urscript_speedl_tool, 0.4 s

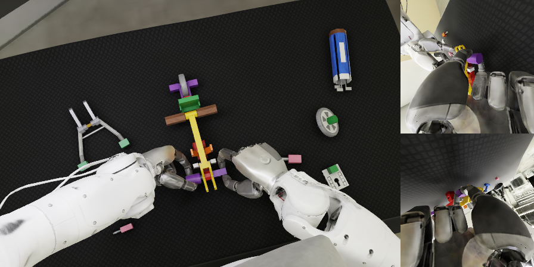R 54 894 144, -52 85 1, 16 12 -98, 11, tips -39 -87 192, -38 -107 194, -20 -77 100, 0 -78 94, 18 -84 82. L -22 897 125, 61 71 -34, -28 61 74, 29, tips -44 77 194, -42 115 194, -22 77 101, -3 78 96, 16 84 85. Camera 940, 0 97 26, 100 0 0

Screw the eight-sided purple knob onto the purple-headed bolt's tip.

speedl(in_tool([0.000, 0.003, 0.000, 0.17, -0.02, -0.10]), a=5) # right
rq_move(255) # right
set_thumb([0.000, 0.000, 0.000]) # right
set_index([0.000, 0.000, 0.000]) # right
set_middle([0.000, 0.000, 0.000]) # right
set_ring([0.000, 0.000, 0.000]) # right
set_little([0.000, 0.000, 0.000]) # right
speedl(in_tool([0.000, 0.000, -0.001, 0.59, 0.07, -0.35]), a=5) # left
rq_move(171) # left
set_thumb([0.000, 0.000, 0.000]) # left
set_index([0.000, 0.000, 0.000]) # left
set_middle([0.000, 0.000, 0.000]) # left
set_ring([0.000, 0.000, 0.000]) # left
set_little([0.000, 0.000, 0.000]) # left
